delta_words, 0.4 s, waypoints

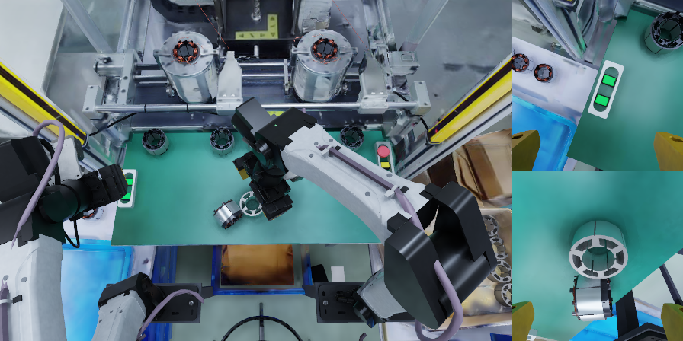R -5 638 180, -23 96 -13, 51 0 -86, 85. L -325 569 173, -16 87 46, 94 -1 34, 79. Camera 944, -1 94 34, 100 1 0

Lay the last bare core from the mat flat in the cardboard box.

R left 11 down 78 near 7 open 6 L right 0 tipaway 0 open 1
